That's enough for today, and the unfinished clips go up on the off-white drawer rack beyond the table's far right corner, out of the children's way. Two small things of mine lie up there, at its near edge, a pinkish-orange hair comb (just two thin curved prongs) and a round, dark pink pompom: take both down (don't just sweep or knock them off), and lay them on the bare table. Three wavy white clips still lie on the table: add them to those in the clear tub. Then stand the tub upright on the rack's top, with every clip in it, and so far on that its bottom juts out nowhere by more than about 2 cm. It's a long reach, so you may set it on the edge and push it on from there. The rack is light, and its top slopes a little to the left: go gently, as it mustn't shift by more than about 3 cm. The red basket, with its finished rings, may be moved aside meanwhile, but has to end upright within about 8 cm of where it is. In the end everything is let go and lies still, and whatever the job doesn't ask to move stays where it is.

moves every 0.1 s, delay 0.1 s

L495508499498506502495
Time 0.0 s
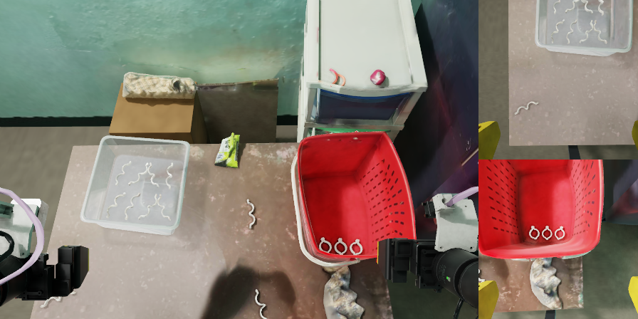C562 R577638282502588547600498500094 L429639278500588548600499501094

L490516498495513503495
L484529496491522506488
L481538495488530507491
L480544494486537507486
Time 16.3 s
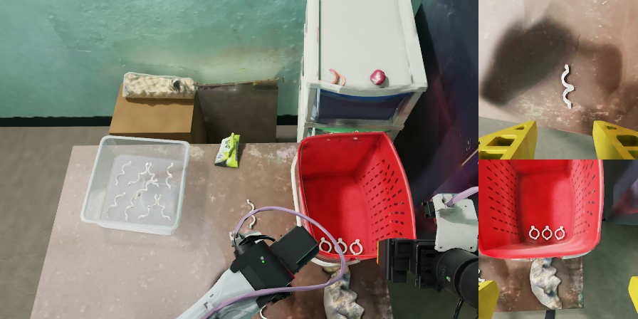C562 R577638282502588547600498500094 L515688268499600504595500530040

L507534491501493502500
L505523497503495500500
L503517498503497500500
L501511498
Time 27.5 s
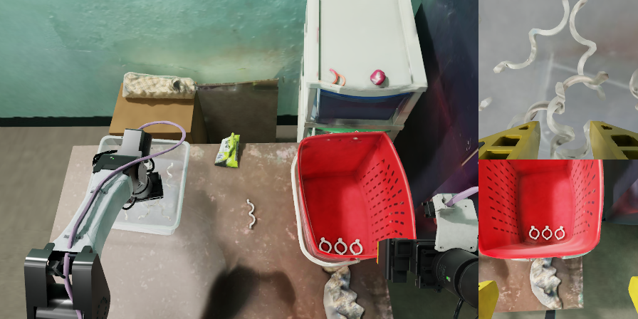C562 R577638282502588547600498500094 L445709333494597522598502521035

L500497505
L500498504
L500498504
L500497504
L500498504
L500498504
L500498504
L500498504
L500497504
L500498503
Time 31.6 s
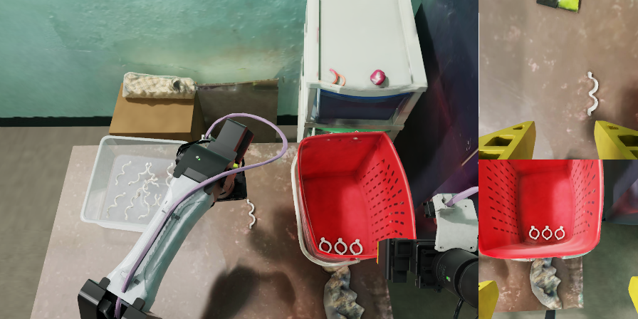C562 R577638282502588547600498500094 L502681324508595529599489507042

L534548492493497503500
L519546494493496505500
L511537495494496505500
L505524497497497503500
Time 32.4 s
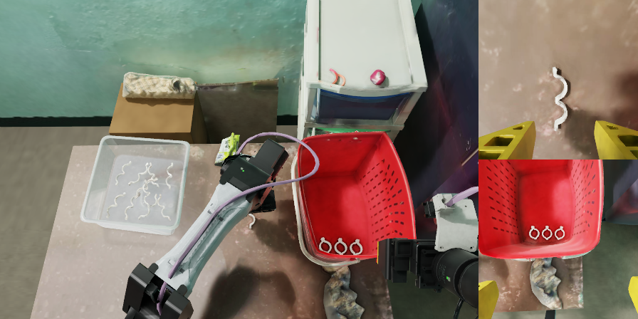C562 R577638282502588547600498500094 L513698323506597521599492510042

L500507494499499503500
L499507494499499503500
L499507494499499503500
L499507494499499503500
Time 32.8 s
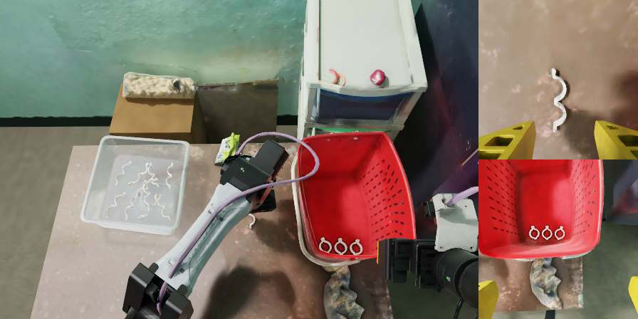C562 R577638282502588547600498500094 L513698323506597522599491510042

L499505494499499503500
L499505494499499503500
L499505494499499503500
L499505494499499503500
L499505494499499503500
L499505494499499503500
L499504495
L499502497
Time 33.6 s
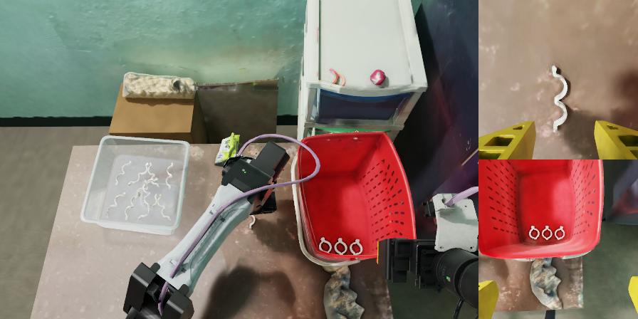C562 R577638282502588547600498500094 L513700321505598521599493511042

L498500499
L497500499
L497500499
L497500499
L498500499
L498500499
L498499500
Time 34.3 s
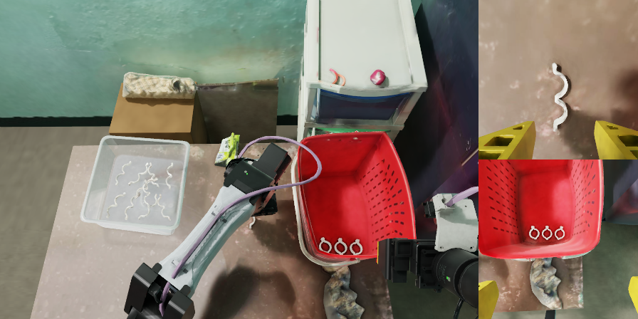C562 R577638282502588547600498500094 L513700321504598521599494511042

L499498500
L499498500
L499498500
L499509501502500500500
L499521501503500500500
L499526501505500500495
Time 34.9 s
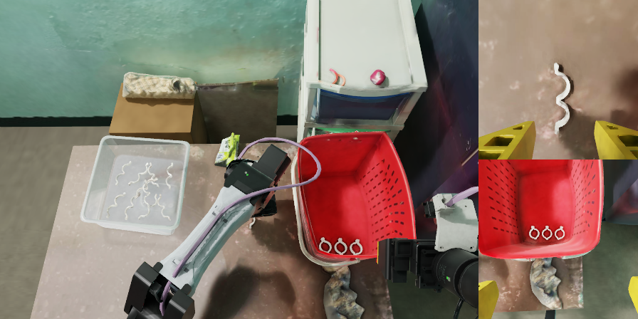C562 R577638282502588547600498500094 L512706320501598518599497511042

L504517507509500498495
L509499513512500495495
L510495515511500494500
L507499512507500496500
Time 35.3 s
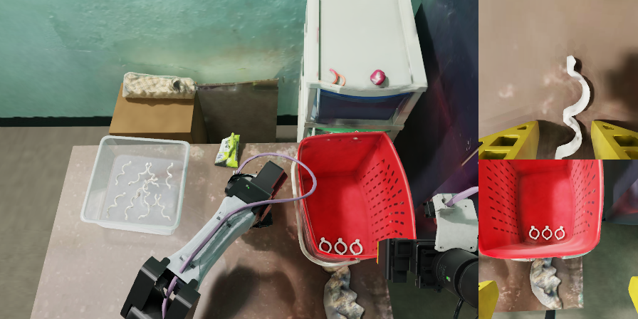C562 R577638282502588547600498500094 L511714319500598521599498511037

L505503509505500497500
L504503506503500498500
L502503503
L501503502
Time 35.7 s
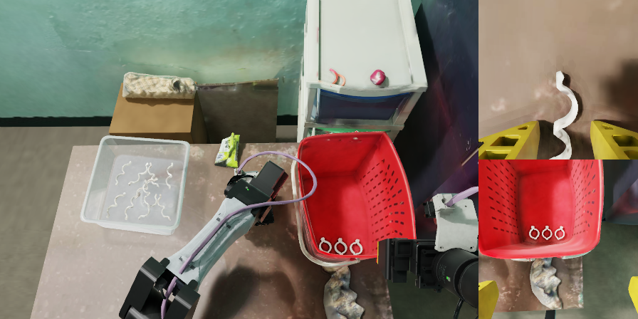C562 R577638282502588547600498500094 L512714321502597526599495511036

L501503501
L501503500
L500503500
L500503500
L500503500
L500503500
L500503500
L500503500
L500503500
L500503500
L500503500500500499495
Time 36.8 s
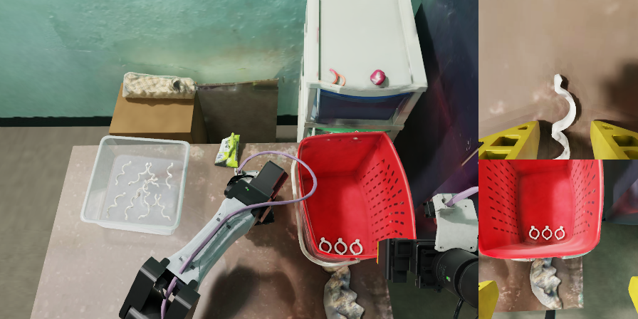C562 R577638282502588547600498500094 L513714321502596526599495511036

L500503500500500499495
L501503499499500499490
L502503499499500499490
L502503499499500499490
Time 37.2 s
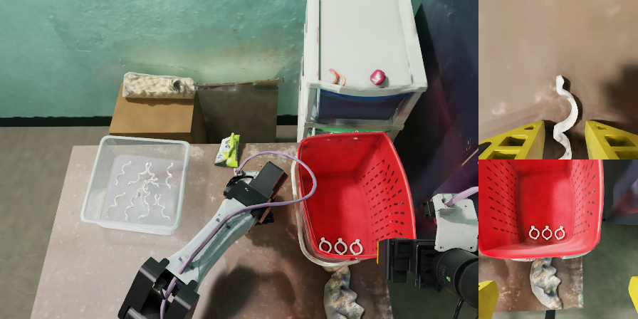C562 R577638282502588547600498500094 L512714322502596527599495511024

L501503499498500499490
L501503498498500499490
L501502498498500499491
L501502498498500499493
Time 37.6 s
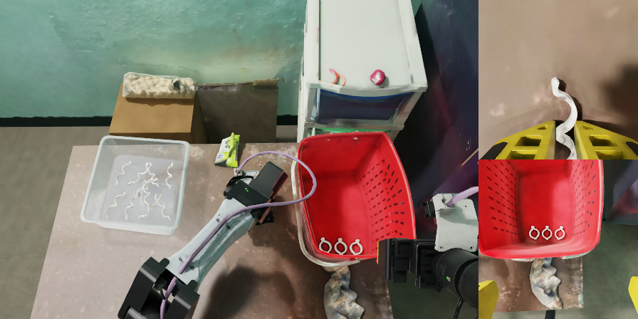C562 R577638282502588547600498500094 L512714322502596528599494511013

L501502498498500499494
L501503498498500499495
L501502498498500499495
L501503498498500499505
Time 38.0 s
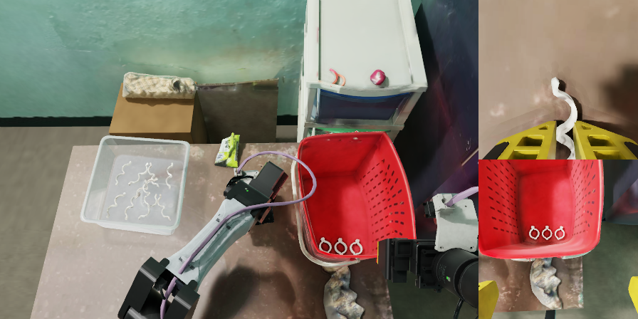C562 R577638282502588547600498500094 L512714322502596528599494511012

L501503498
L501503498
L501503498
L501503498
L501503498
L501491498499500499500
L502479498500500498500
L502457498502501497500
L502436499503500496500
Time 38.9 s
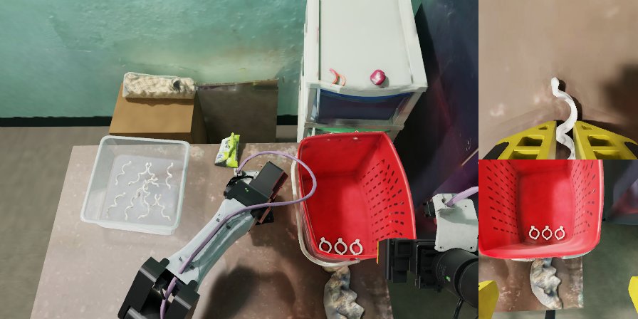C562 R577638282502588547600498500094 L512714322502596527599495511012

L497414502506500494500
L492397505510500492500
L471403506508500494500
L452418508505501498500
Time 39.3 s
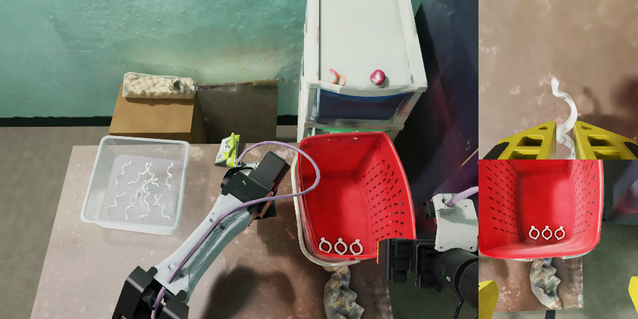C562 R577638282502588547600498500094 L512694322507595531599490511012

L433446511501501501500
L424468511498501504500
L424480508497503504500
L428482505497505504500
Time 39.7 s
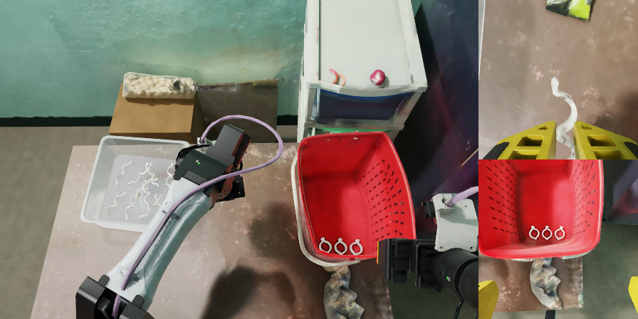C562 R577638282502588547600498500094 L489685327503595530599492515012

L431480505498506503500
L432476507499506502500
L431476507500506502500
L431476508500506503500
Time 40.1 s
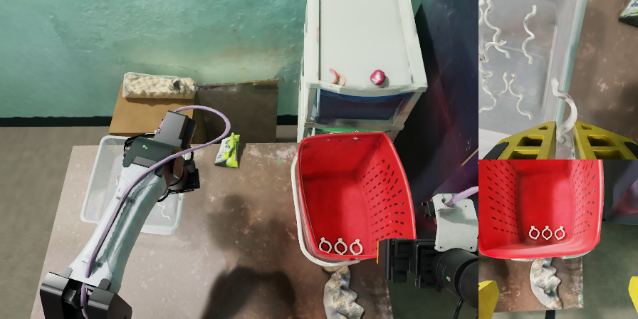C562 R577638282502588547600498500094 L465686330499597524599497516012

L434484509500506503500
L437493511500506503500
L452522508499506502500
L465545505499506502500
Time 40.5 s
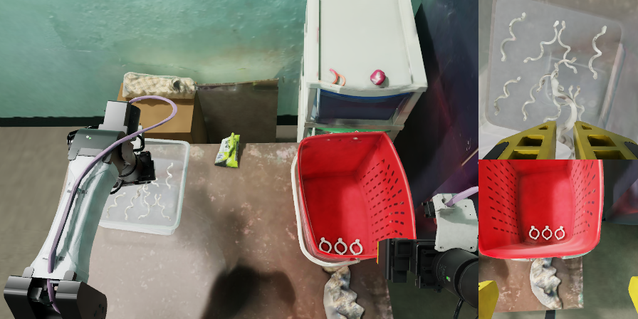C562 R577638282502588547600498500094 L442684333496597524599500516012

L482556504499506501500
L493550508502505500500
L498529517507504499500
L498520517508503499500
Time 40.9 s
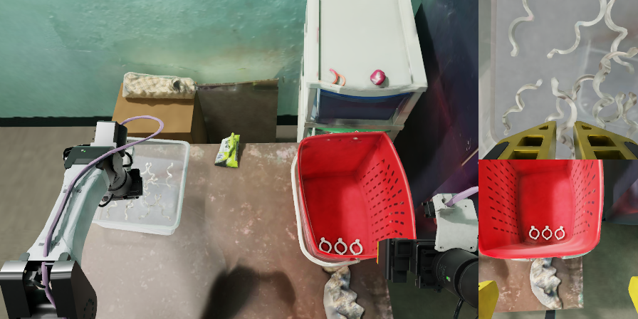C562 R577638282502588547600498500094 L437704330495598518599502513012

L499514515506503499500
L498512511505502499500
L498507509503502499525
L498504506502501499525
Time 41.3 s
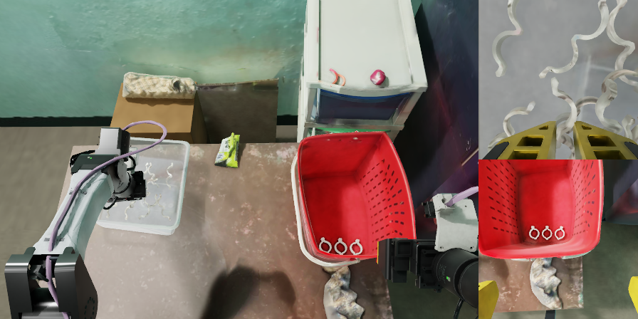C562 R577638282502588547600498500094 L437708332496597522599501512019

L498500506502501499516
L499499505
L499499503
L498499502
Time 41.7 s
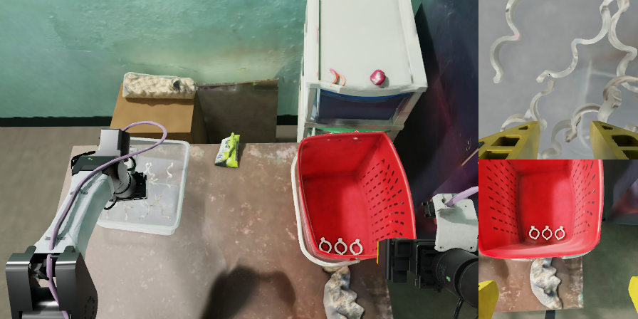C562 R577638282502588547600498500094 L437709334496597523599501512035

L499499502
L499498502
L498498502
L498498502
L498498502
L499498502
L499498502
L499498502
L499498502
L499498502
L499498502
L499498502
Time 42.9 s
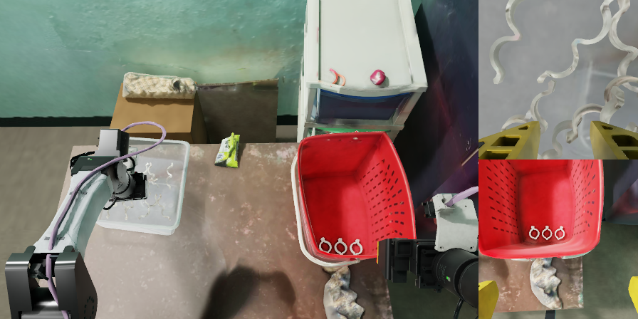C562 R577638282502588547600498500094 L436709333497597523599501511035

L500498502
L500498502
L500498501
L500499500
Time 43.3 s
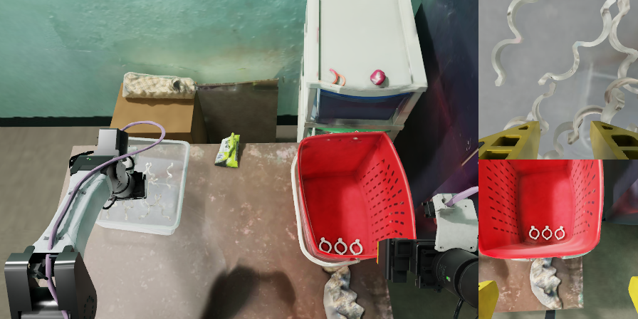C562 R577638282502588547600498500094 L436708334497597524599500511035

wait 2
R501499513503500499500 L500487498
R502497527506500499500 L500474496
R504496548511500498494 L500454495
R505494564516501497494 L500438492
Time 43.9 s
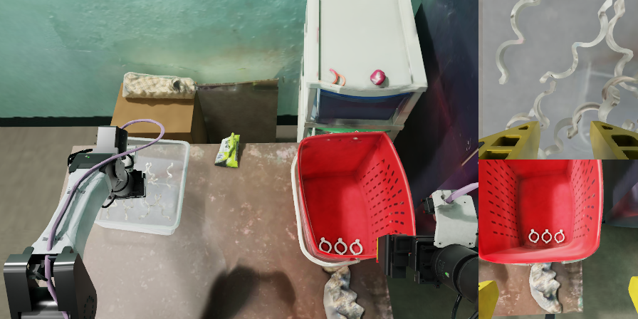C562 R577639286502587549600498500093 L436705334497597523599500511035

R506489574520501496492 L498426484
R507485578522502496495 L496421476
R508484580523502496493 L491422462504501500508
R508481581524502496495 L488426454508503501508
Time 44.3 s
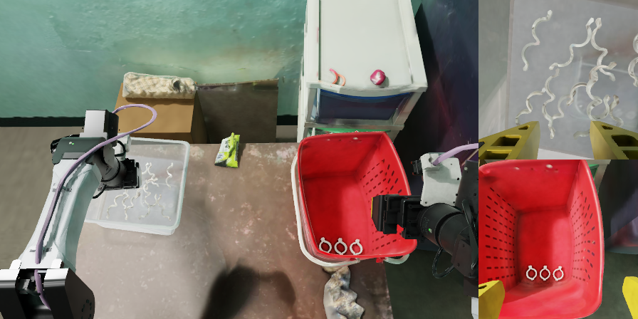C562 R578640304503580560600496501085 L436689333497597524599500511037

R507477582525502495493 L484436443512504501515
R507474582526502495495 L482446441515505501511
R507473582527502495493 L480455444517506500516
R507474581527502495495 L480459450519507500511
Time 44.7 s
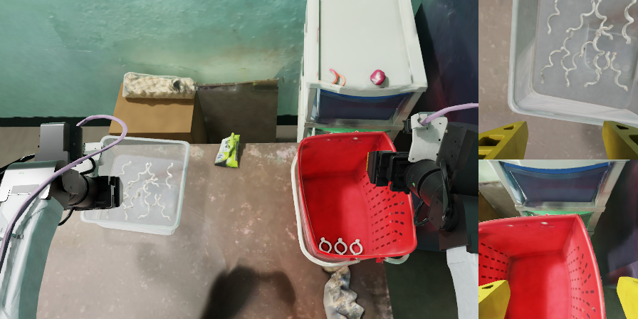C562 R579640330506567574600492499076 L429670311498594533600500509057

R507476577527502495493 L481460453520507500515
R505476573527501495495 L482462453520508501510
R505481564521501497500 L484461452520509501515
R504483559516501498500 L484462451520509501511
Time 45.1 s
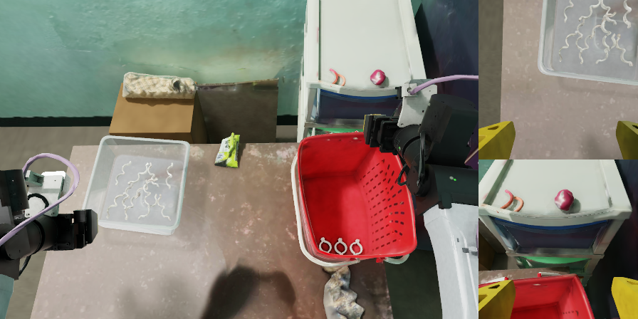C562 R581641351509552585599489497069 L421659294499588548600499506077

R504489550512501499500 L487466454519510501513
R503498542509501499500 L491471456517510501508
R501502530506501500500 L498479465512510500508
R500502523504501500500 L503485472509510500505
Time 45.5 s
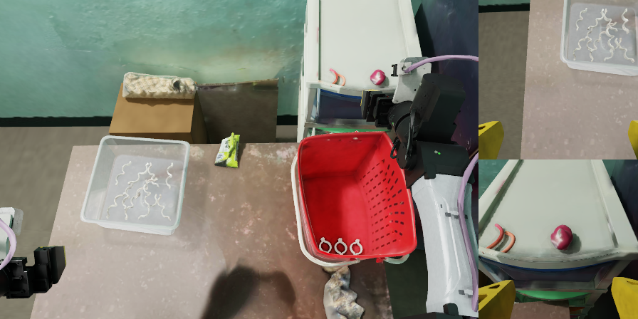C562 R583641363509547588599489496069 L414649281497579562600500504090

R500498518504501500500 L506490480506509499500
R499496516505501500500 L507492484504508499500
R499495512504501500500 L509494489503506499500
R498496510504501500500 L509493494503505500500
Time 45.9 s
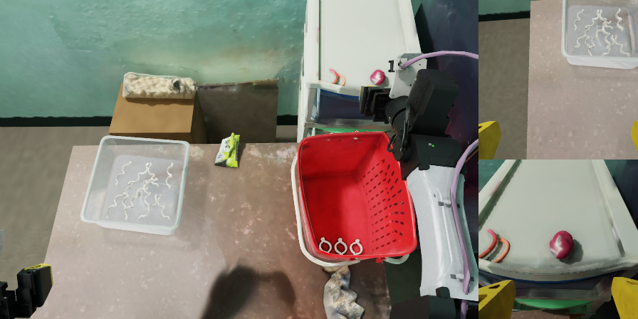C562 R583643368509546588599489495069 L412647275501577564600499499093

R498496508504500500500 L509492497504504500500
R498495507504500500500 L507491498505503501500
R498495507503500500500 L506491499505502501500
R498496506503500500500 L505491499504502501500
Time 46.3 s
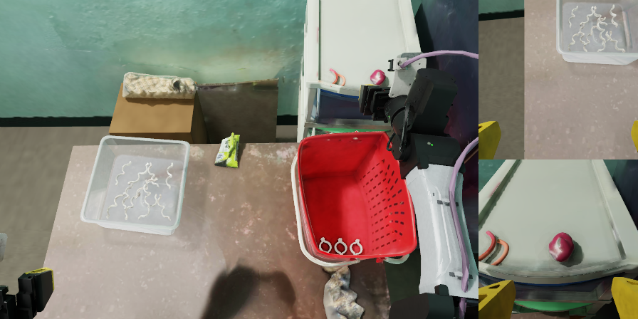C562 R583643368510546588599488495069 L413648274504577564600498497093

R497496506 L505491498504501501500
R497497506 L505491498504501501500
R498497506 L505491499505501501500
R498497506 L505491499505501501500
R497497506 L505491499505501501500
R497497506 L505491499505501501500
R498497506 L504491499505501501500
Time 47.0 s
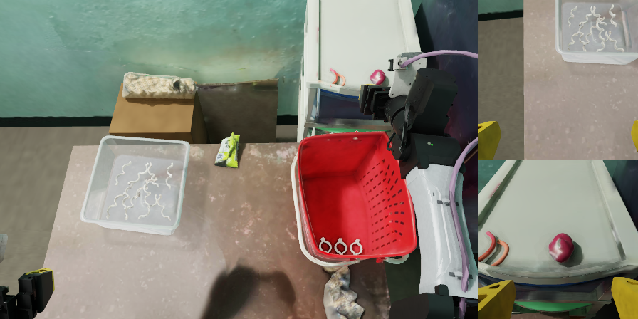C562 R583643368510545589599488495069 L414647274504577564600498496093

R498497506 L504493499504501501500
R498497506 L502496501
R498497506 L500499502
R498497506
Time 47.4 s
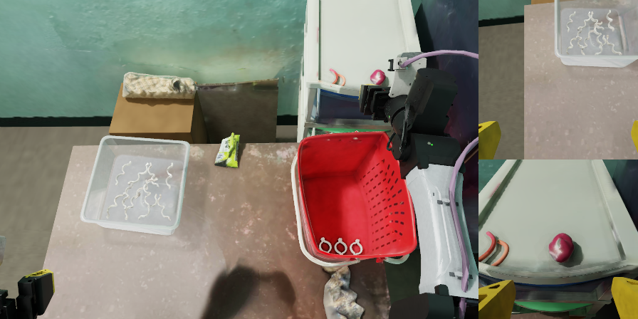C562 R583643368510545589599488495069 L415645273504575566600499496093

R498497506
R498497505
R498496503
R499495501
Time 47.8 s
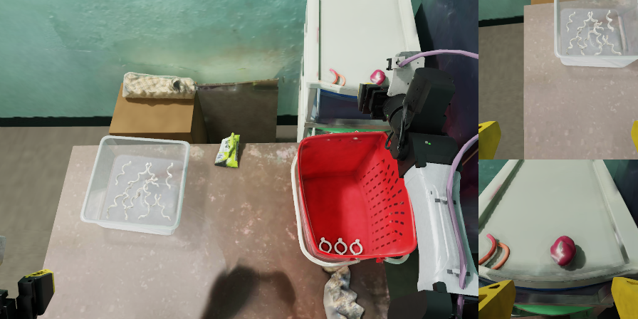C562 R583643369509545589599488495069 L415645273504575566600499496093

R500496501
R500497501
R500496501
R500497501
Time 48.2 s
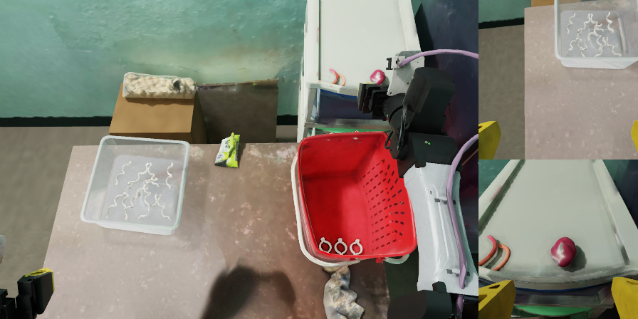C562 R583643370509544589599488495069 L414645273504574567600499495093

R500497501
R500497501
R500497501
R500497501
R500497501
R500498501
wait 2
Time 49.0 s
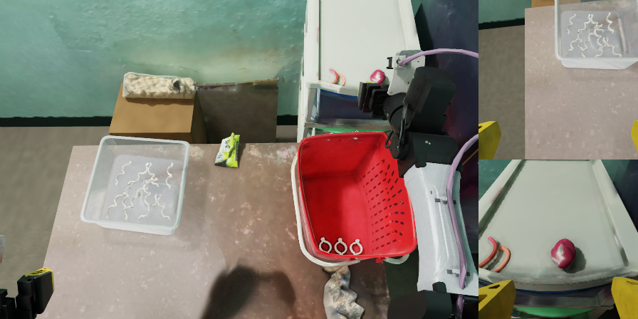C562 R583642370509544589599489495069 L414645274504574567600499495093

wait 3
R501503507
R503507513501501500500
R504512518
R504515519
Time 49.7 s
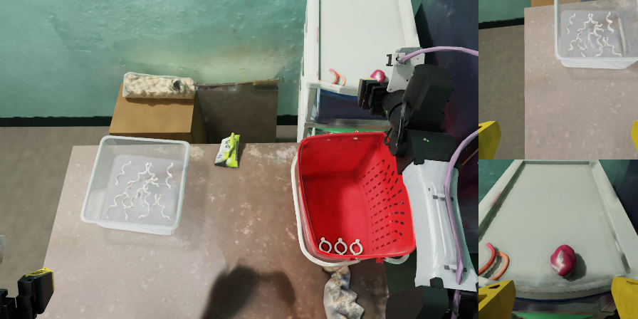C562 R583643372510542590599489495069 L414645274504574567600499495093

R504514520501500500500
R504511519
R505511518
R505509518501500500500
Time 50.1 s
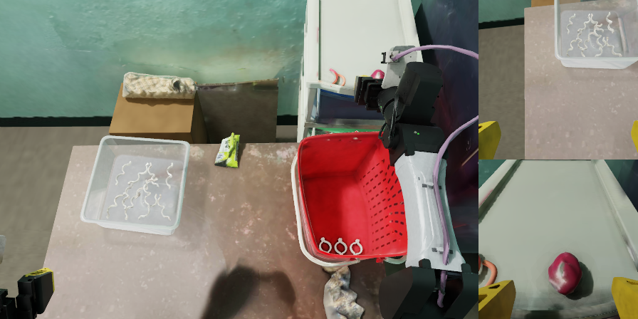C562 R584648380510541591599489494069 L414645274504574567600499495093

R504508511
R504511507499501500500
R504512505
R504510506
